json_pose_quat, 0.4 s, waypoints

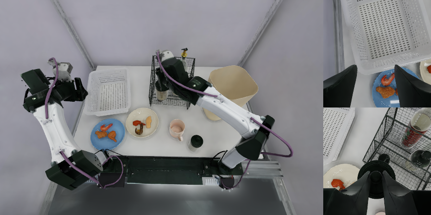R 340 25 315, 80 41 -44, 46 -89 0, 17. L 285 412 290, 83 -6 -56, -7 -100 0, 56. Camera -123 10 837, 51 2 -86, 2 -100 -1
{"right": {"position": [0.340, 0.025, 0.315], "rotation": [0.124, -0.826, -0.201, -0.512], "gripper": 0.017}, "left": {"position": [0.285, 0.412, 0.290], "rotation": [0.017, 0.882, -0.030, 0.470], "gripper": 0.056}}

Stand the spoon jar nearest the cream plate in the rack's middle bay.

{"right": {"position": [0.434, 0.021, 0.346], "rotation": [0.073, -0.841, -0.121, -0.523], "gripper": 0.000}, "left": {"rotation": [0.017, 0.883, -0.030, 0.469]}}
